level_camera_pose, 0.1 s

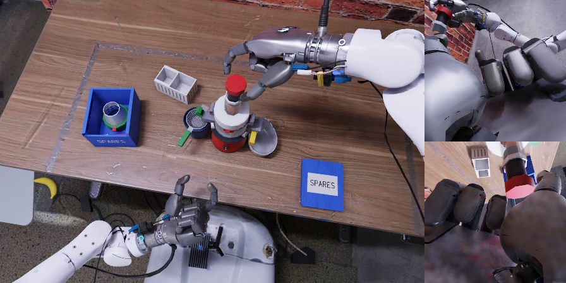R 58 521 332, -45 87 -22, 43 -1 -90, 60, tips -58 -128 233, -56 -199 235, -20 -138 138, 3 -141 131, 16 -149 122. L -36 671 155, 12 -80 58, 92 -13 -37, 47, tips -74 143 214, -73 199 215, -36 150 119, -14 155 117, 2 161 108. Camera 810, 0 93 36, 100 0 0
R514630333455587478543499410060t500500500i500500500m500500500r500500500l500500500 L491668289512420558592487463047t500500500i500500500m500500500r500500500l500500500

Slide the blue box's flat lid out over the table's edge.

R515630333455587478543499410064 L491668289512420558592487463049i500499500
